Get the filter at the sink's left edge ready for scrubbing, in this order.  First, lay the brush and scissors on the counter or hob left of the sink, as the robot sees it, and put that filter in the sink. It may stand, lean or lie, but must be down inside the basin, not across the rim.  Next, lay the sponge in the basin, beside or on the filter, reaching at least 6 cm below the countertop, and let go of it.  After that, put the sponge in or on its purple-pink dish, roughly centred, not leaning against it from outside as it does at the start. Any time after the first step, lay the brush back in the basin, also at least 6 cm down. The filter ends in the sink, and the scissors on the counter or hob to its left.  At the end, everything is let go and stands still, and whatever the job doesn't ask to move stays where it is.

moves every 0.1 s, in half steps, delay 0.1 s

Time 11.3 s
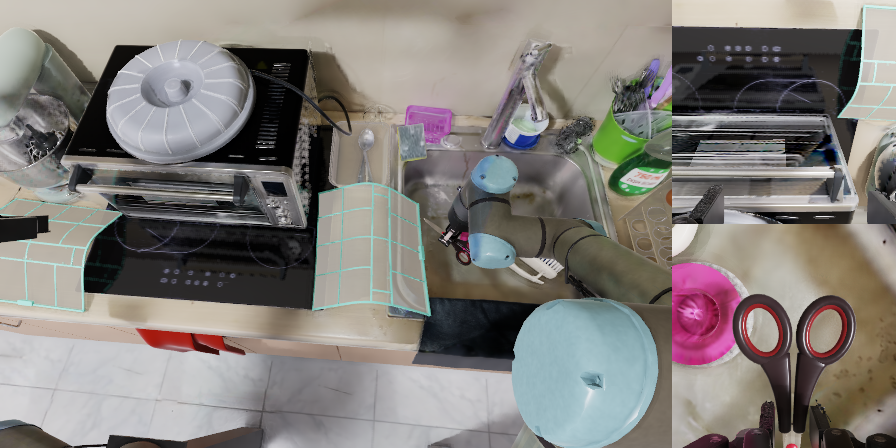C564 R562726346496600503432499427025 L383618311502588548400498509087

R446348474502514499490
R420366462502526499490
R405382455500534500490
R381412446500546500490
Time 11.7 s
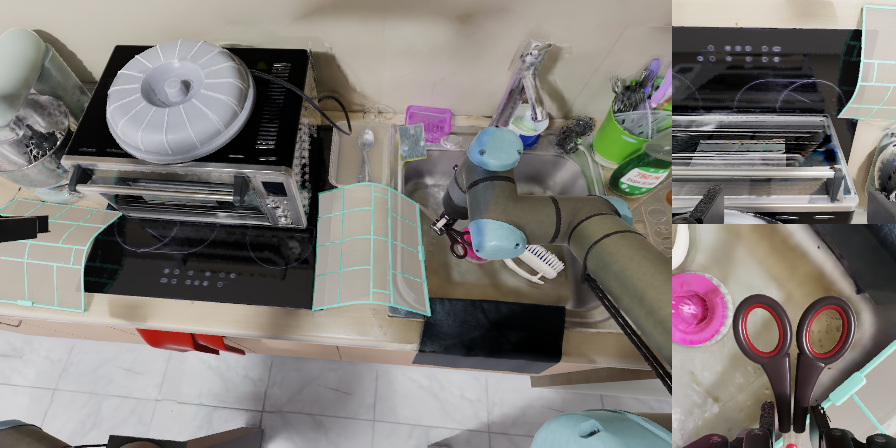C564 R551701340496600504424500435025 L383618311502588548400498509087

R370432443500552500490
R358464438500556500490
R356478437500558500490
R351490442500552500490
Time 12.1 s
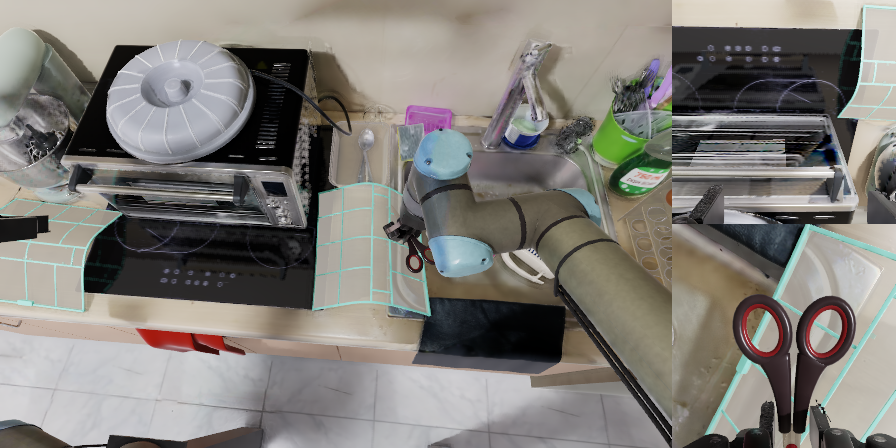C564 R527690330498600504407499462025 L383618311502588548400498509087

R348490447502548499490
R346496459500536500490
R343498466499532498490
R341500477499520498490
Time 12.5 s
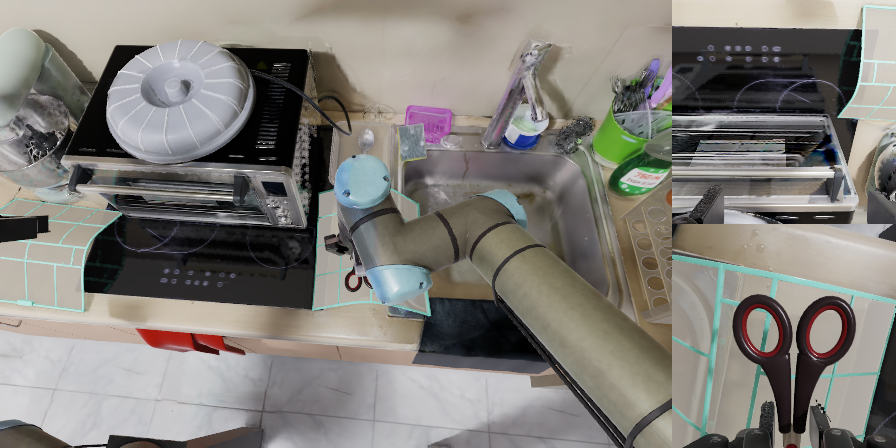C564 R500689321499600505401499490025 L383618311502588548400498509087

R340500481499516498490
R340502490500506500490
R341502493
R340504496
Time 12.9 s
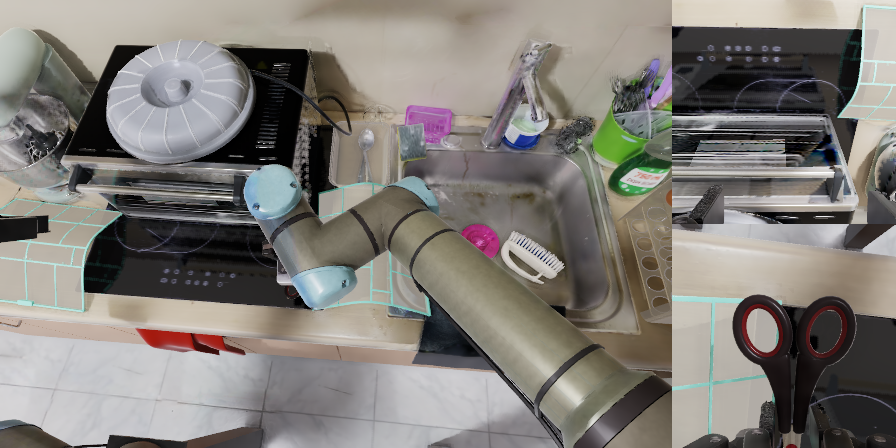C564 R471689318500600505400500498025 L383618311502588548400498509087

R340504496
R345512499
R349522499
R371548503
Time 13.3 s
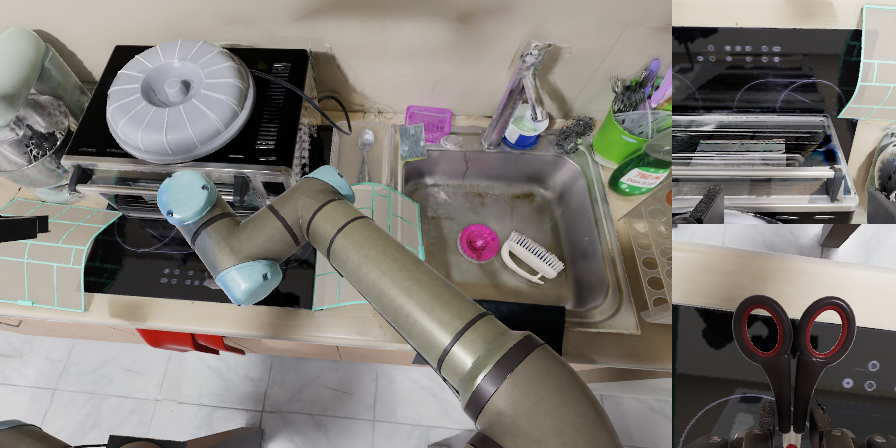C564 R442690318500600505400500498025 L383618311502588548400498509087

R387570507
R422592511
R439600514
R469590509
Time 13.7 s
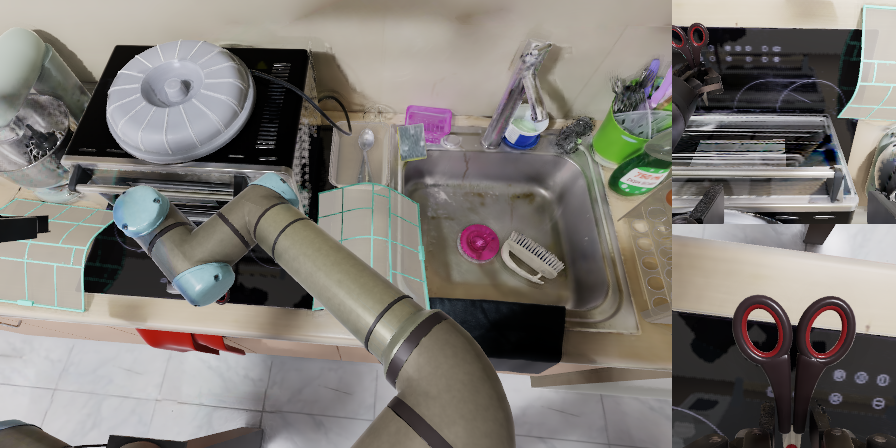C564 R423702319500600505400500498025 L383618311502588548400498509087

R481576508
R495552504
R499542502
R502520499500502500514
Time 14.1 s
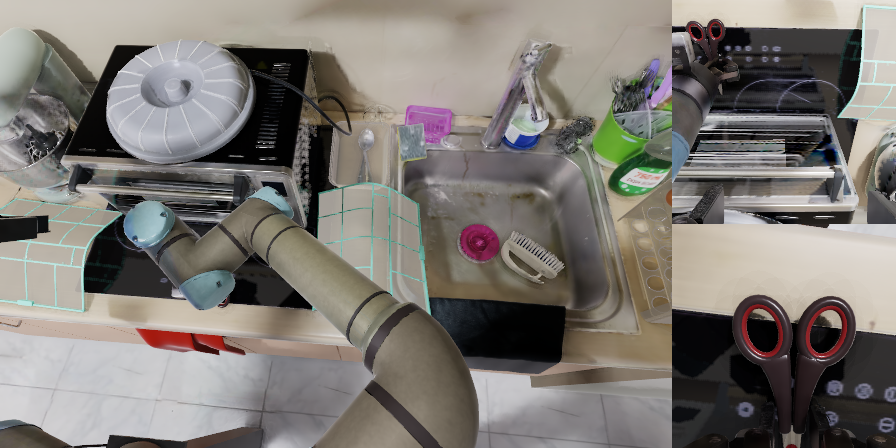C564 R420715321500600505400500498025 L383618311502588548400498509087

R502512499500502500514
R502504499500500500514
R500500500500500500506
hold
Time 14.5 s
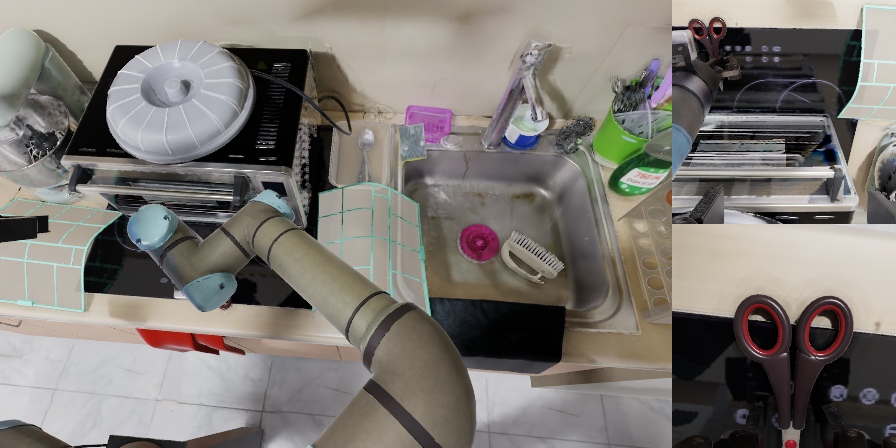C564 R420717320500600505400500498039 L383618311502588548400498509087

hold
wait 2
R502488501
R504474501
R514436498
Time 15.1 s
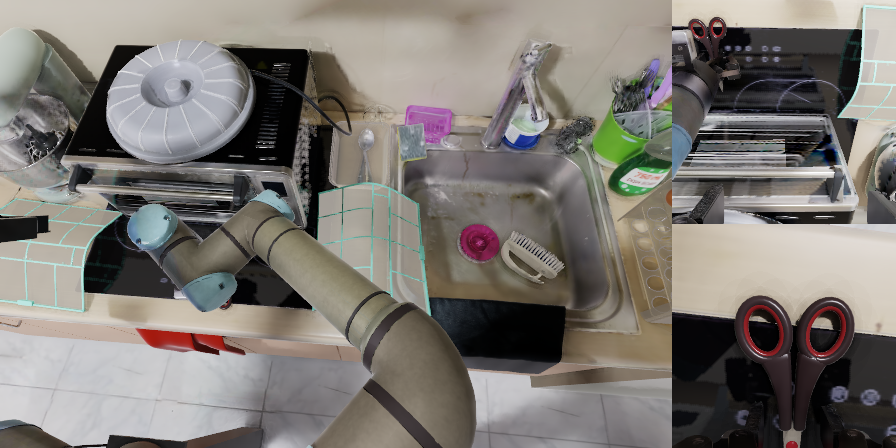C564 R420716320500600505400500499039 L383618311502588548400498509087

R522406498
R555386496502496499500
R582386494502494499500
R624414496504490499500
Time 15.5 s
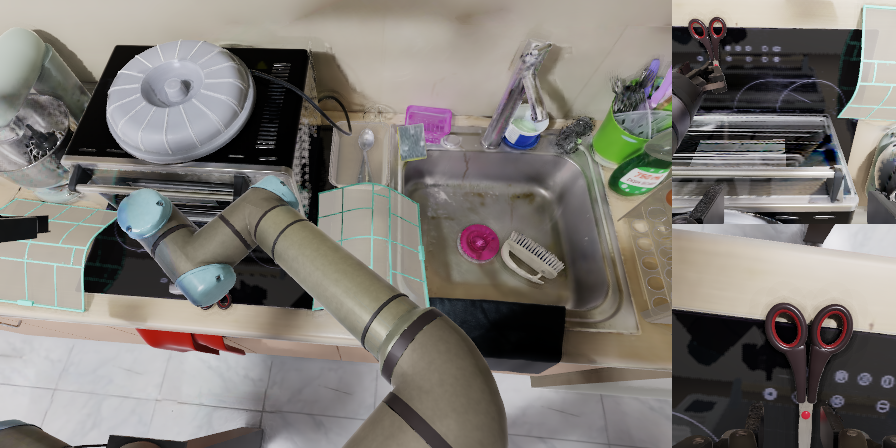C564 R426701319500600505400500497039 L383618311502588548400498509087

R644442499504488499500
R661474500505484496500
R663480501505484496500
R665488501505484496500
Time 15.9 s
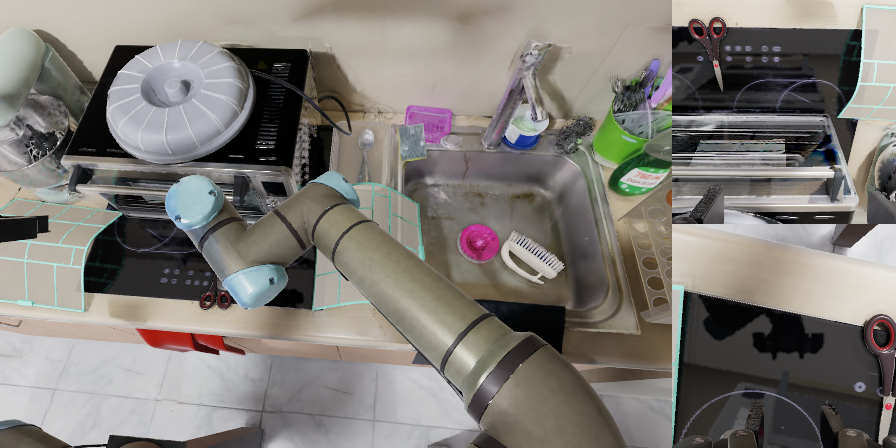C564 R451691319501600507401502489039 L383618311502588548400498509087

R665490501504486499500
R663490501504484499500
R663490501506484498500
R662490504505484496500
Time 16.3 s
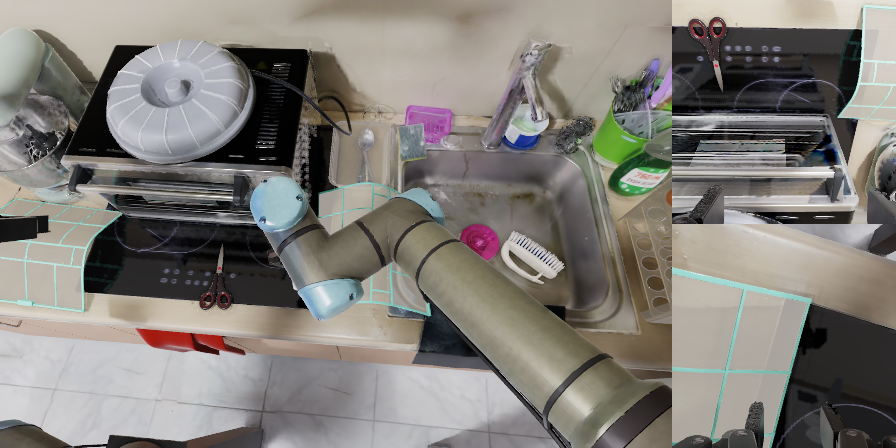C564 R481690318502600510402504479039 L383618311502588548400498509087

R664492503505484496500
R665494507505482496500
R665496507505482496500
R664498511505482496506
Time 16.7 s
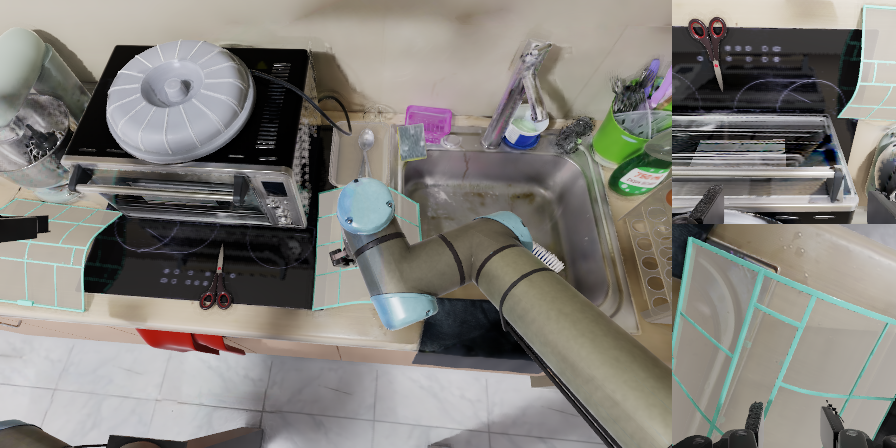C564 R510689319503599513405507469039 L383618311502588548400498509087

R664500511505482496506
R665500513506480498509
R662502512505478496500
R663502514505478496506
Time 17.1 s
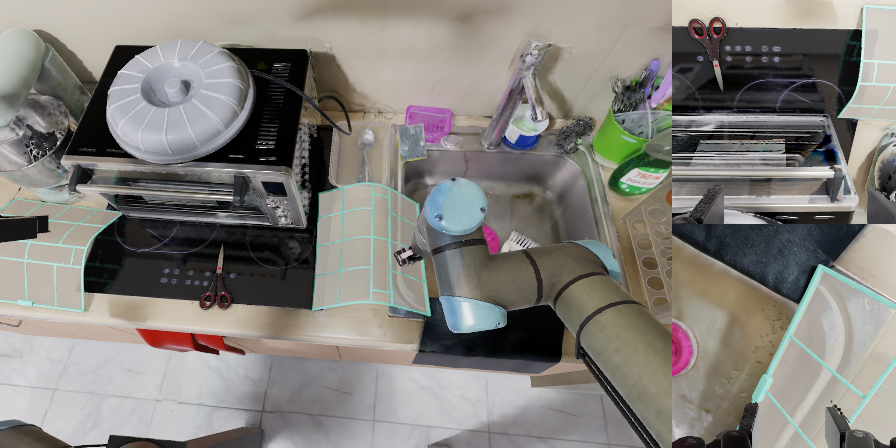C564 R540689321503599516410509458046 L383618311502588548400498509087

R663502514507480496500
R665500513507480496506
R663502514505480496500
R662502512505478496506
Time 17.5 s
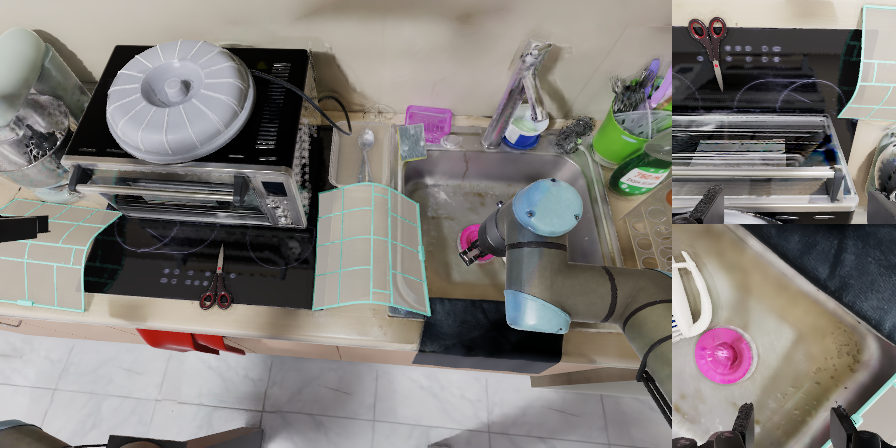C564 R569690323503598520417513447052 L383618311502588548400498509087

R663502514505480496500
R660510512505480496506
R661516516505480496500
R649546522505482496506
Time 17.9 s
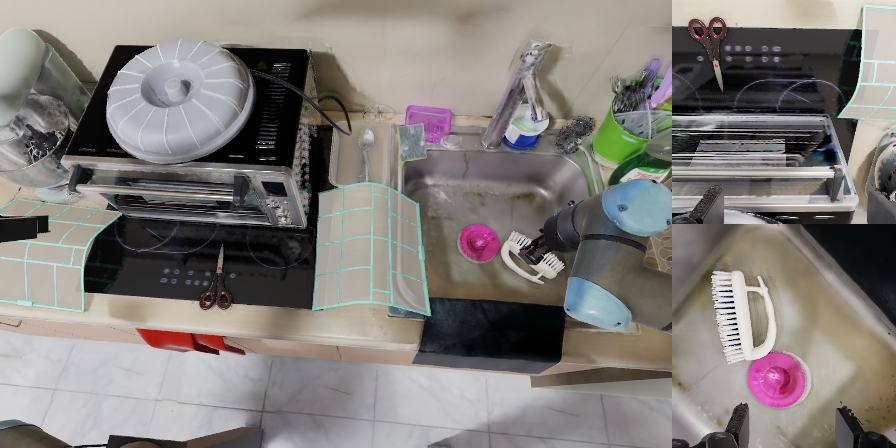C564 R598691326502597523425517437059 L383618311502588548400498509087

R635570526505482496500
R597610529503488497500
R570628531504490499500
R531644533
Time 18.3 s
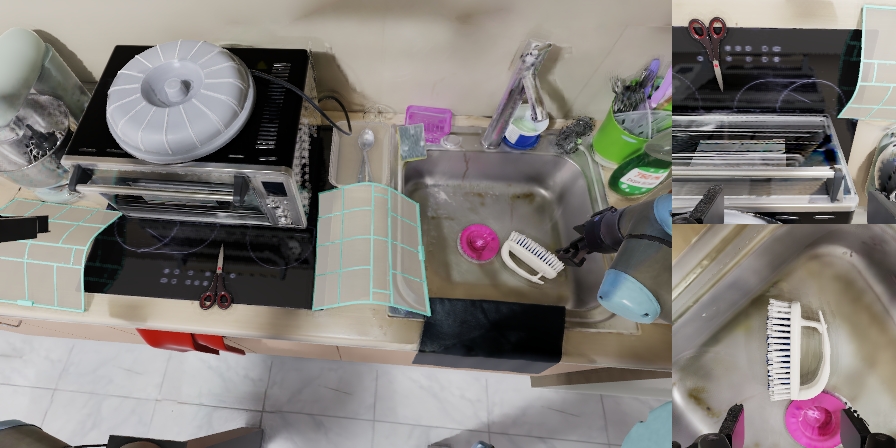C564 R620705330502596526432520430063 L383618311502588548400498509087

R513646529
R500634527
R500622527
R501582523
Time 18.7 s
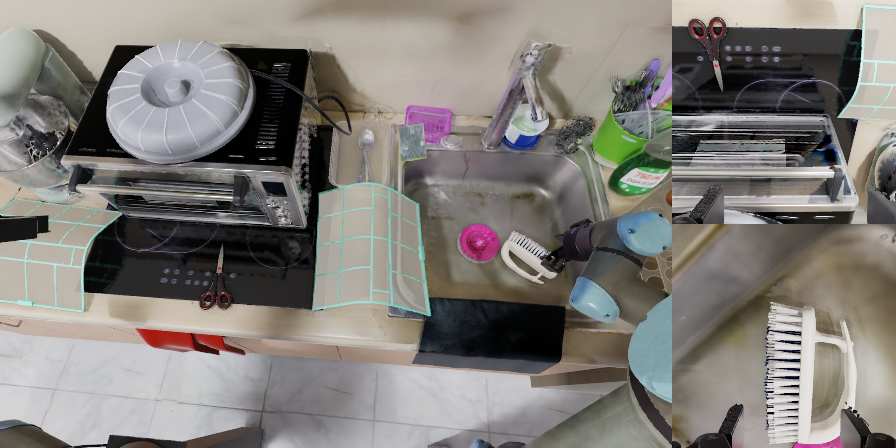C564 R623730336501596527433521429063 L383618311502588548400498509087

R501556516
R500522506
R501510504
hold
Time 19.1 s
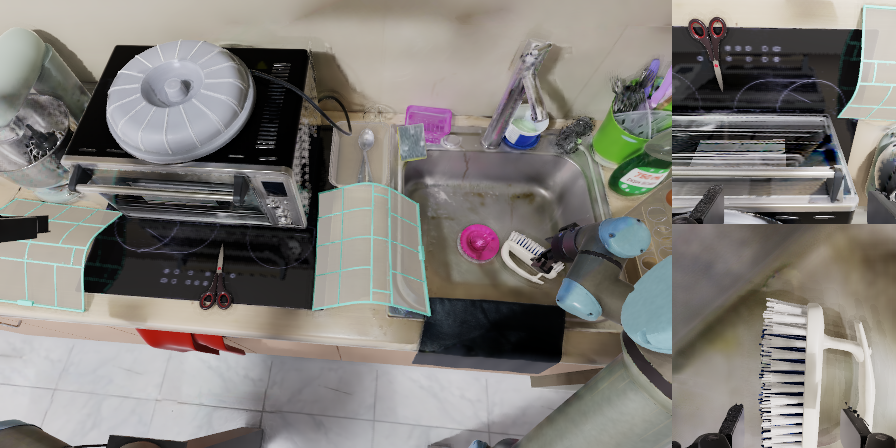C564 R623740338501596527433521429063 L383618311502588548400498509087

hold
R501512502
R499524504
R500542508
R500550513
R502548512
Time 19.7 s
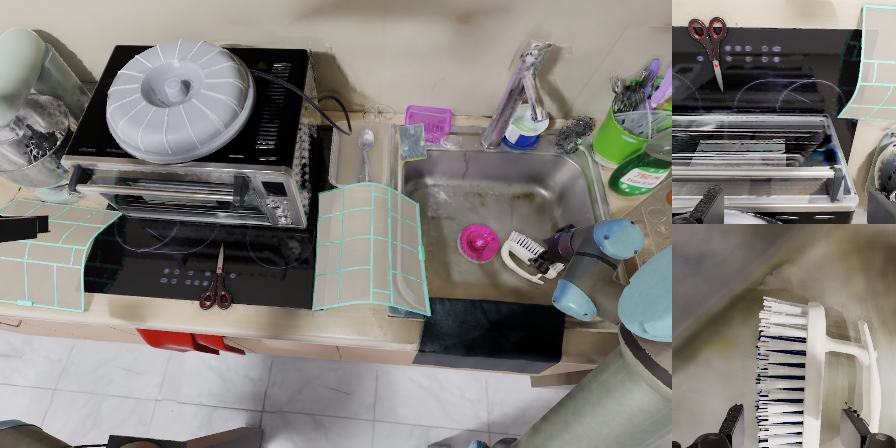C564 R623744339501596527433521429063 L383618311502588548400498509087

R501540510
R502520506500502500460
R501510502500502500460
R500500500500502500460
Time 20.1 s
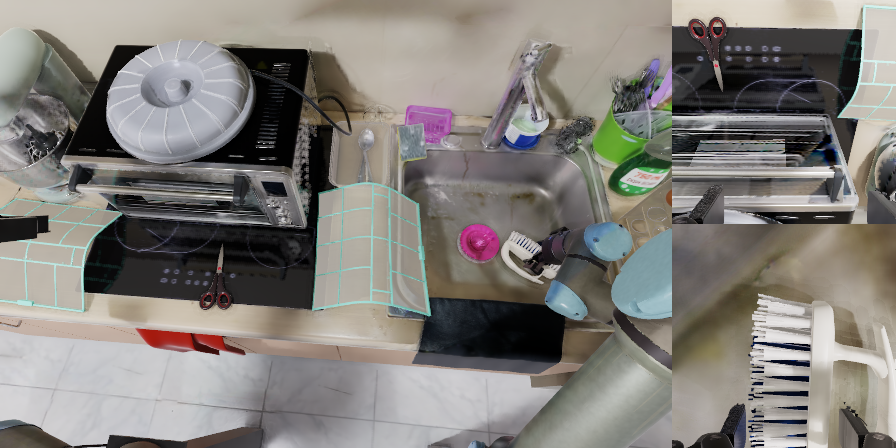C564 R623751341501596527432521429053 L383618311502588548400498509087

R500500500499500498460
R500500500500500500460
R500500500500500500460
R500500500500500500460
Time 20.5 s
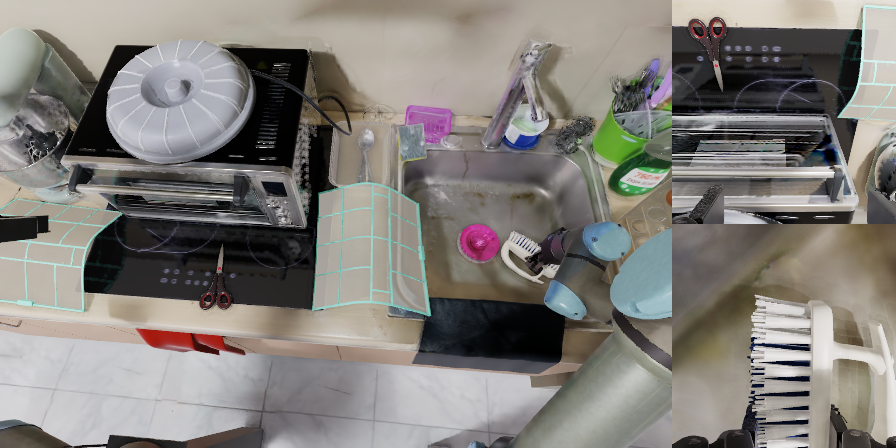C564 R623751341502596527432521430042 L383618311502588548400498509087

hold
hold
hold
R502486499
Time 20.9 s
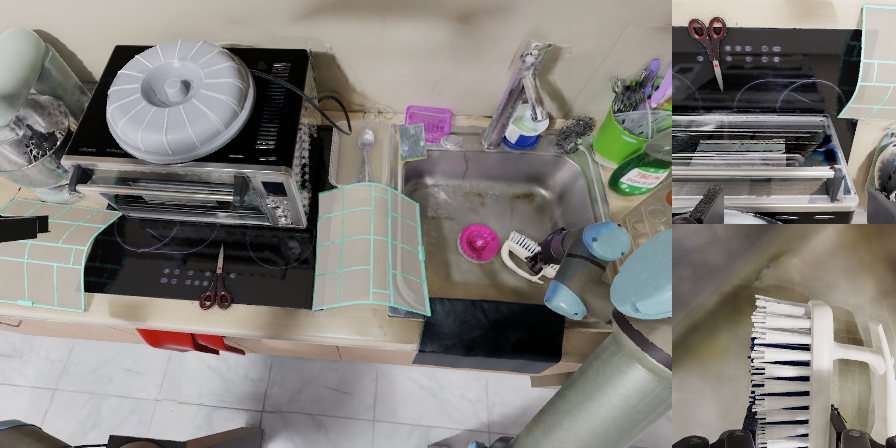C564 R623751341502596527432521430041 L383618311502588548400498509087

R506472500
R513434500
R518408499
R517374493502506499490
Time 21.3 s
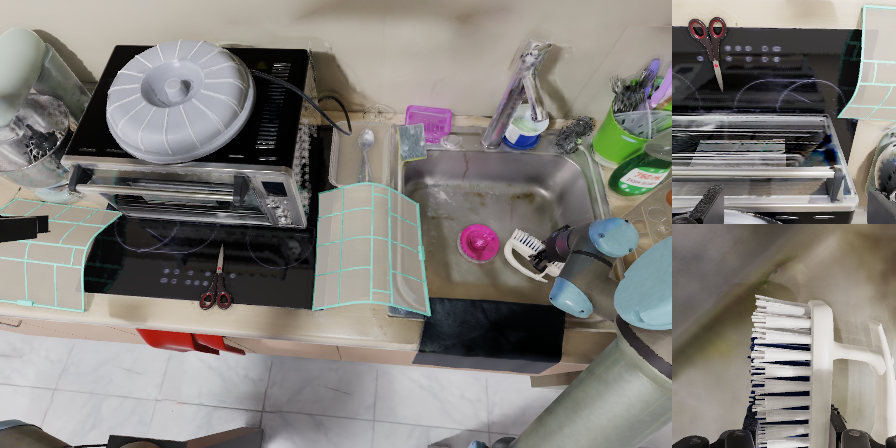C564 R625744341502596527432521429041 L383618311502588548400498509087

R512362486502510499490
R507348481502514499490
R508346479500514500490
R498344478500516500490
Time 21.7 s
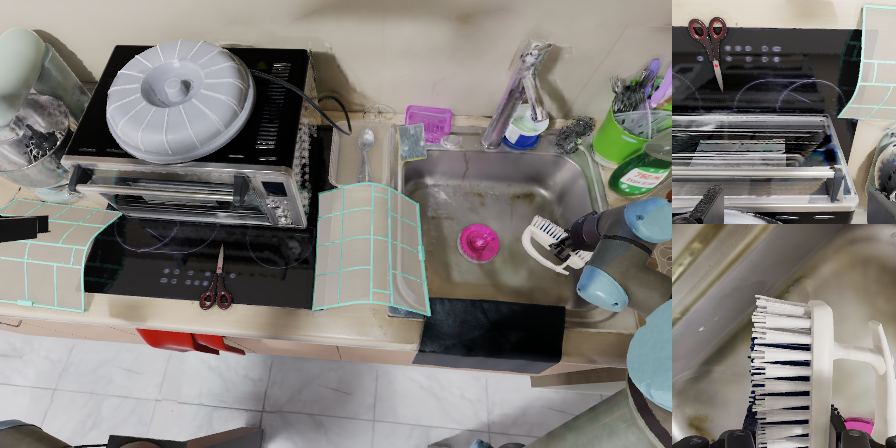C564 R626719338503596527428521434041 L383618311502588548400498509087

R491344478500516500490
R455354476502518499490
R427368474502520499490
R384404474502522499490
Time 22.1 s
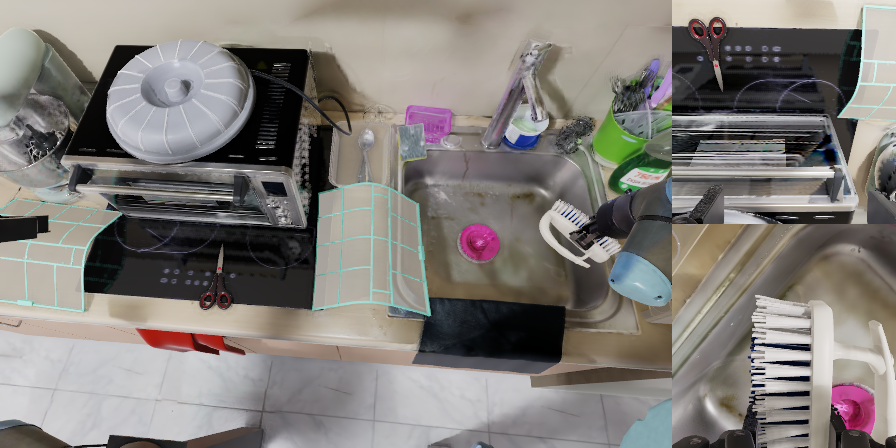C564 R622693334506596526421521442041 L383618311502588548400498509087

R363434474500522500490
R341468479500520500490
R339484479500518500490
R335496479500518500490
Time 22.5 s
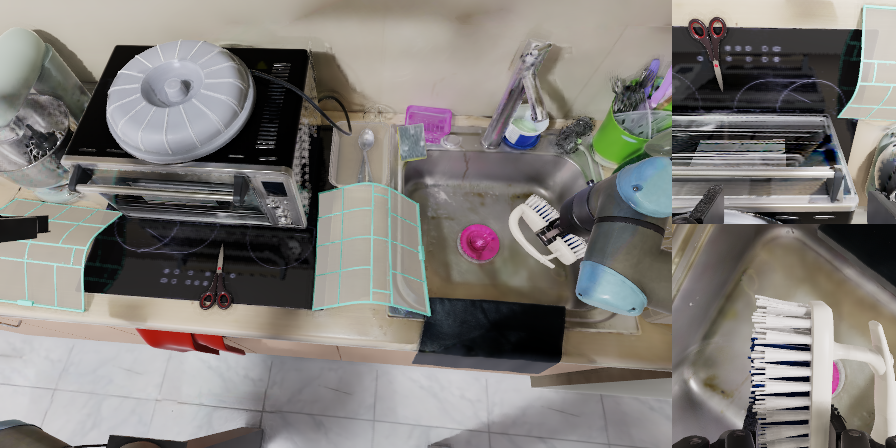C564 R598681330510596525414521453041 L383618311502588548400498509087

R335496479500518500490
R335496479500518500490
R335496480500518500490
R335496480500518500490
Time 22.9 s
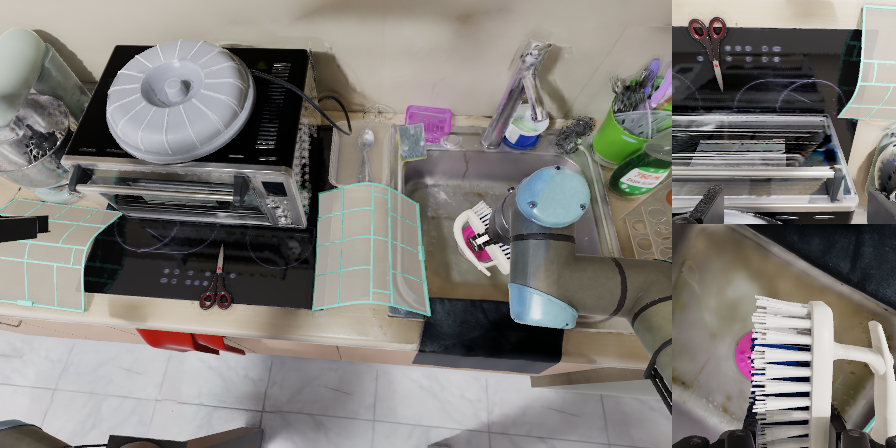C564 R568681326513596524410521463041 L383618311502588548400498509087

R335496480500518500490
R335496480500516500490
R335496480500518500490
R336496482500518500490
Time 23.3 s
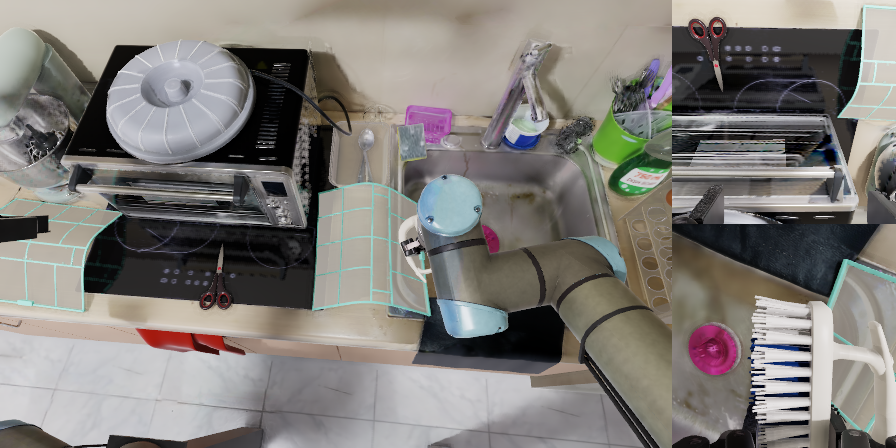C564 R538680322516596522406521473041 L383618311502588548400498509087

R338496482500520500490
R339496486500518500490
R340494488500520500490
R341494491500520500490
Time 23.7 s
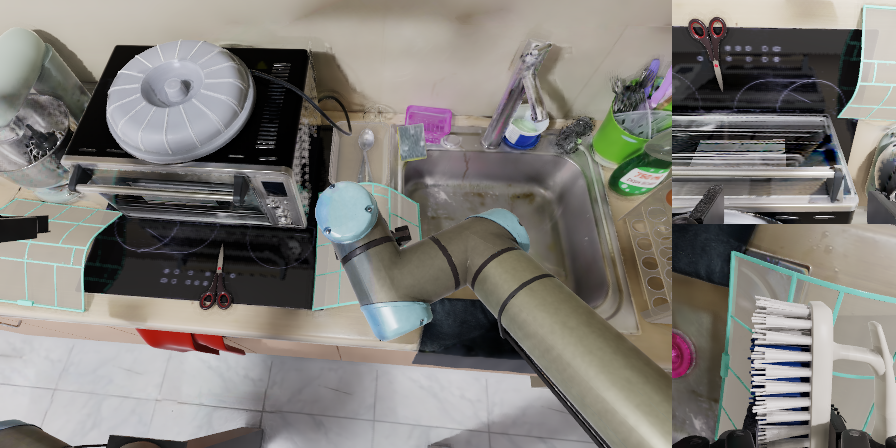C564 R509680319518596520404521484041 L383618311502588548400498509087

R343494493500522500490
R344494495500520500490
R344494497500522500490
R351510499500520500490
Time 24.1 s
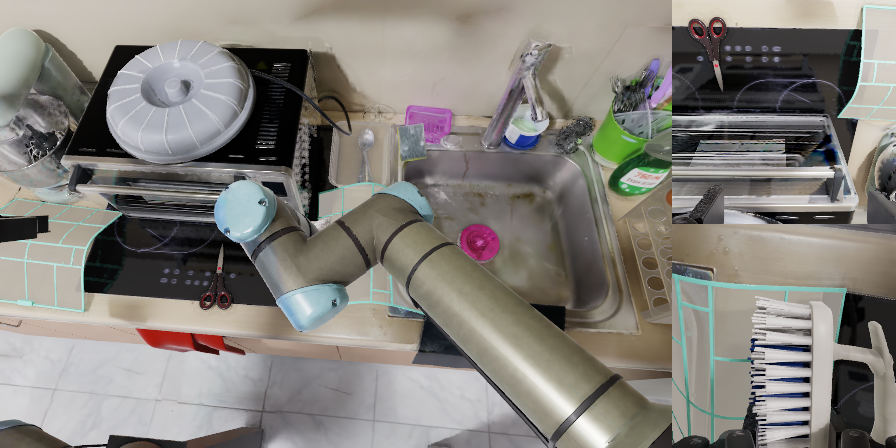C564 R481678318521596518402522497041 L383618311502588548400498509087

R358526499500520500490
R390562504500516500490
R416586506500512500490
R459608508500506500490
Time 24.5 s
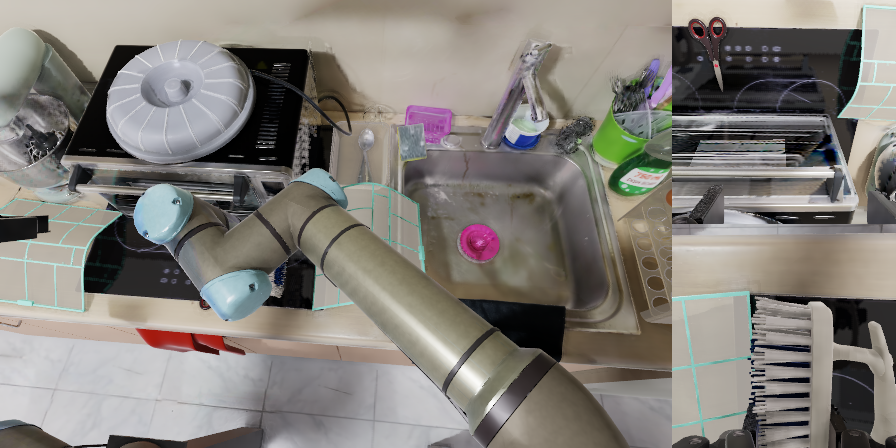C564 R458685319523596515403522509041 L383618311502588548400498509087

R478610509
R495596506
R499582504
R501556502
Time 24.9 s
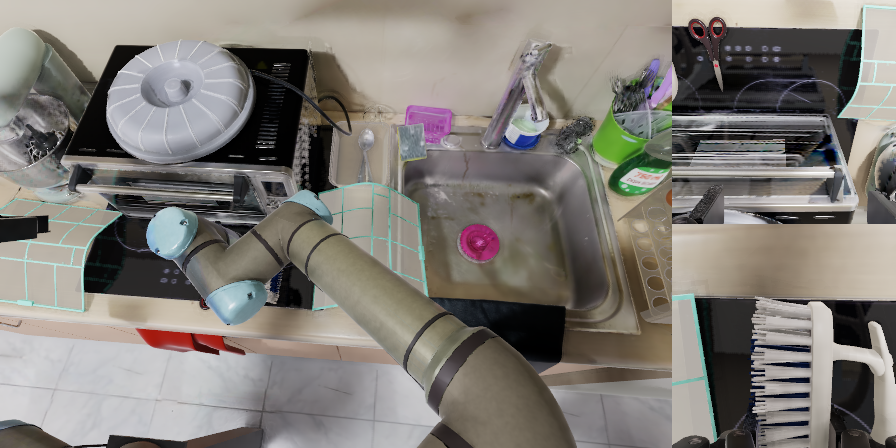C564 R453703320523596515403522510041 L383618311502588548400498509087

R501544502
R501522502500500500522
R500512500500500500522
R502502499500500500522
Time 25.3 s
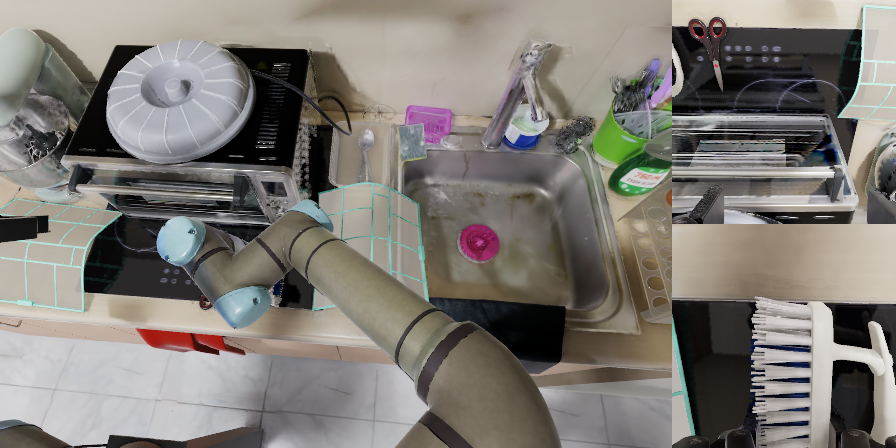C564 R453710320523596515403522510045 L383618311502588548400498509087

R502500499500500500513
hold
R501500502
hold
